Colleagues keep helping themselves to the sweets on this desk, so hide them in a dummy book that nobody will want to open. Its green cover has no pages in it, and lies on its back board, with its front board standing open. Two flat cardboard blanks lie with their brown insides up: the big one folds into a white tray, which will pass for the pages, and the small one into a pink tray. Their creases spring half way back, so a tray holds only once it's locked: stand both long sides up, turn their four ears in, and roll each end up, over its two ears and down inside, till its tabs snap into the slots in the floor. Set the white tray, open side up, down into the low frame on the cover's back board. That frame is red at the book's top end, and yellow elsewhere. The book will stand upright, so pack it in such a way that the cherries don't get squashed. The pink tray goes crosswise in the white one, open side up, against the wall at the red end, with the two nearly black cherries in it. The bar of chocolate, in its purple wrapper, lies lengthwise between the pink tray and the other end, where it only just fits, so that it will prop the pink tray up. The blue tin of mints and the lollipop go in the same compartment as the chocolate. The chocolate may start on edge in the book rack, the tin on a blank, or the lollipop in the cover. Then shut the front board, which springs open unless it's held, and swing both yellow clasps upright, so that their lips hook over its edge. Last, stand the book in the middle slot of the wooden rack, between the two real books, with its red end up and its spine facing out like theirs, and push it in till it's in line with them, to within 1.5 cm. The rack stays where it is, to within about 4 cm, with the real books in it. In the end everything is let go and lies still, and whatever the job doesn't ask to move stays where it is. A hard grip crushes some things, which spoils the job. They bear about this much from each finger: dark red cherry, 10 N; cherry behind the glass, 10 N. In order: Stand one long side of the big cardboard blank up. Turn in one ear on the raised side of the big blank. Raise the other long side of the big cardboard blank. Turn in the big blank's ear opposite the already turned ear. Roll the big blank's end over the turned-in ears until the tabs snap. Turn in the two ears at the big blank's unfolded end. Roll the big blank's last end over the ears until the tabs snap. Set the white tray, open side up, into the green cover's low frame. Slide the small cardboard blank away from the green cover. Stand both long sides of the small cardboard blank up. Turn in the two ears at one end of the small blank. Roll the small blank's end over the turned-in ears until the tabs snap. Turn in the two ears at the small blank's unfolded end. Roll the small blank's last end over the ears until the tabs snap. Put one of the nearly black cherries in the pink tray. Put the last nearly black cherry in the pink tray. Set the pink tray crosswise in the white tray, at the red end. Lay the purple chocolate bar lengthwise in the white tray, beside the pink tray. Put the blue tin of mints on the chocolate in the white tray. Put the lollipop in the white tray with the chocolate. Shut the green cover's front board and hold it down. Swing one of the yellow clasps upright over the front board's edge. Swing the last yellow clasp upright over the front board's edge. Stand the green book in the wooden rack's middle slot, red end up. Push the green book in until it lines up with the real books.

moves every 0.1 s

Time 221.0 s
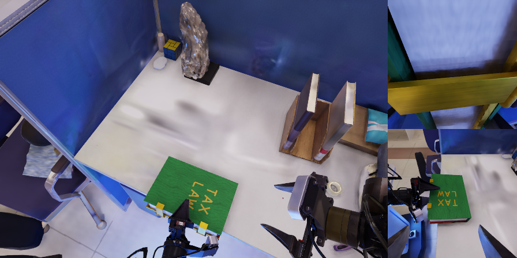C559 R540628281424551539546500589086 L496674291518524595489597478087

hold
hold
hold
hold
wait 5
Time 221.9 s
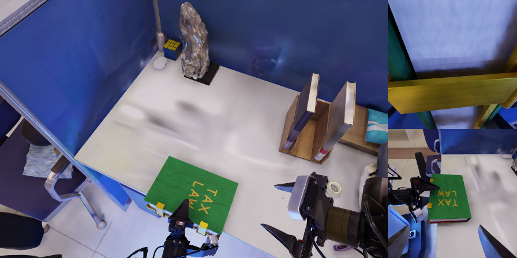C559 R540628281424551539546500589086 L495673291518524596489597478087

hold
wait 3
L500500500500499500460
L500500500500499500460
L500500500499500500460
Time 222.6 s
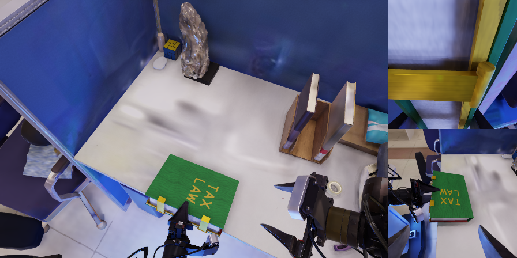C559 R540628281424551539546500589086 L496673291517523596490597478056

L500502499499501500460
L500502499499501500460
L500502499500500500460
L500502499
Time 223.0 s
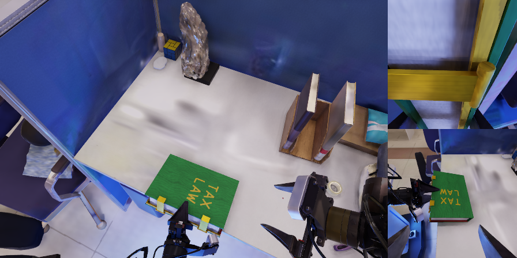C559 R540628281424551539546500589086 L495673291517523596490597478056

L500502499
L500502499
hold
hold
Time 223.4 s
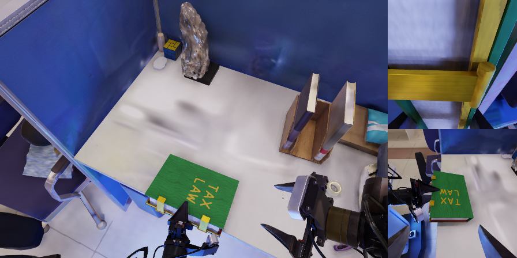C559 R540628281424551539546500589086 L495673291517523596490597478056

hold
L500489499
L500477500
L500467501495504498490
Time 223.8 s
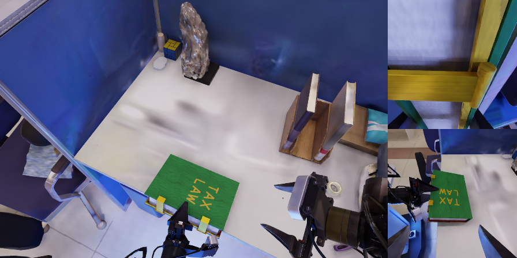C559 R540628281424551539546500589086 L495670290519526595488596476056

L500459505492505495490
L501461507488507492490
L501468508486508492490
L501475508485510492490
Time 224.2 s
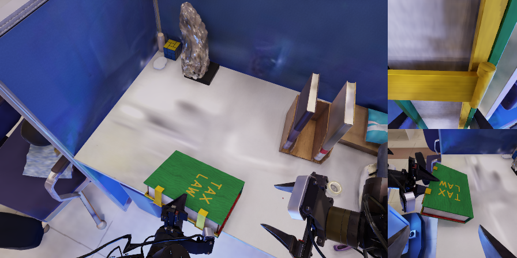C559 R540628281424551539546500589086 L495661292529538588491592463056

L502476508485510491490
L503474508485510490490
L504471507485510489490
L505471507485511488490
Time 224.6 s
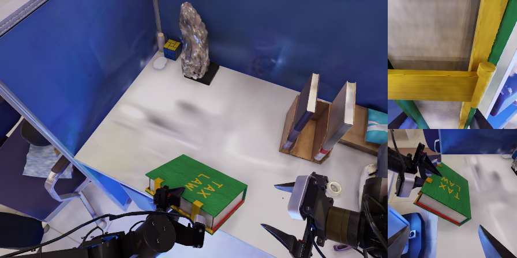C559 R540628281424551539546500589086 L494656294545555570492581441056

L506471507486511488490
L507472507486512488490
L508471507486512488490
L509472506485513487490
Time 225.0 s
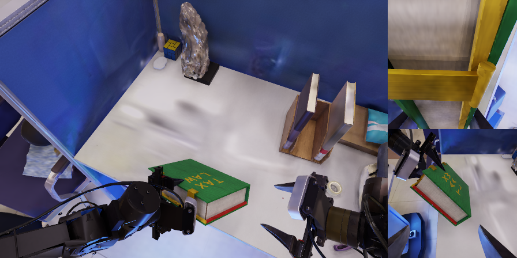C559 R540628281424551539546500589086 L493652297557564552492567426056

L509474504485514487490
L509476502485515487490
L510478500485516487490
L510480501485515486490
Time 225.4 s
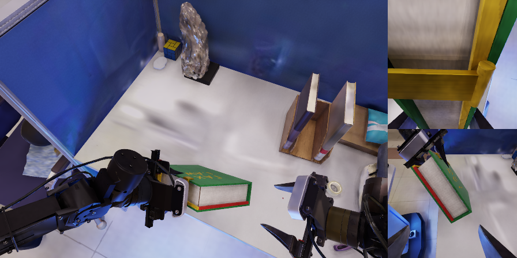C559 R540628281424551539546500589086 L493649300569566531489551414056

L510481500485516486490
L510482498484517486490
L510483496483518486490
L509484495483519486490
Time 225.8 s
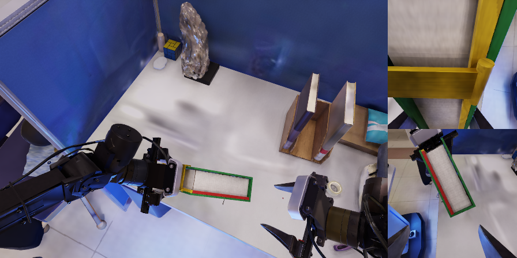C559 R540628281424551539546500589086 L494648304577563509484533407056

L508485494483519485490
L507486492483519485490
L506486491482519485490
L505485490482520484490
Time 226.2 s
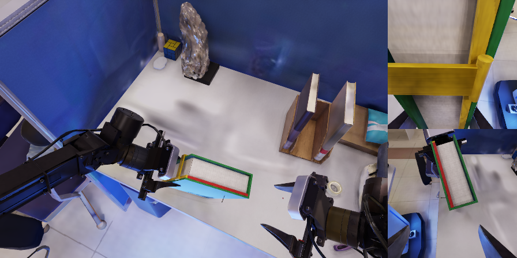C559 R540628281424551539546500589086 L495650306583555490476518404056

L504484490481520483490
L503483490480519483490
L502480490480519482490
L501477488485515484490
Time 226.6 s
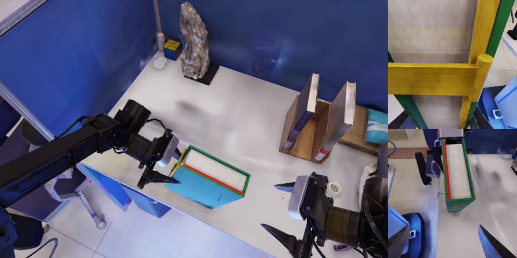C559 R540628281424551539546500589086 L495653308583544465462500408056

L501474486491510485490
L502472487494506487490
L503472488494506487490
L502472488494506487490
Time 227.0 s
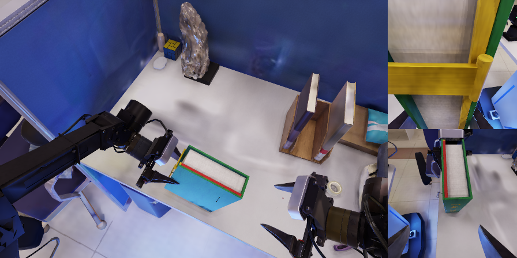C559 R540628281424551539546500589086 L495653307583542463460498409056

L502472488494506487490
L503474490494505487490
L502477491495504489490
L502481493496503491490
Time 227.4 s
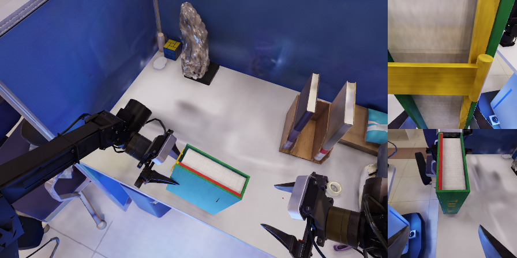C559 R540628281424551539546500589086 L496649306584536460457499410056

L501486495497503493490
L501491496497502495490
L500496498498501498490
hold
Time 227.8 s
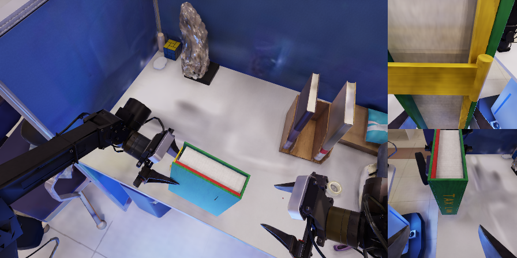C559 R540628281424551539546500589086 L496646305585531457455499411056

hold
hold
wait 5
R489502506
R478503513500499501500
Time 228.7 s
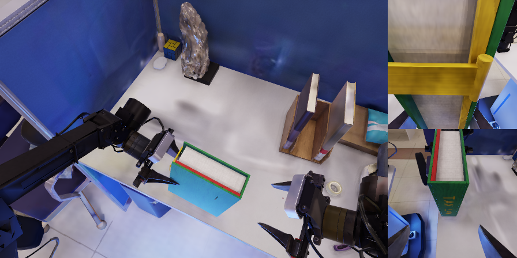C559 R537628282423551539545500589086 L496646305585531457455499411056

R473504517500500502500
R475506519
R476506519500501501500
R479505517
